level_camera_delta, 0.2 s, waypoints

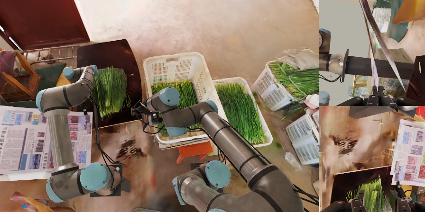R -97 841 400, -50 85 17, -86 -45 -25, 44. L -502 1147 540, 38 18 -91, -19 98 11, 3. Camera 1248, 2 88 47, 100 -2 0

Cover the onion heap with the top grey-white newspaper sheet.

R386556472492491512501 L505473491510499458497
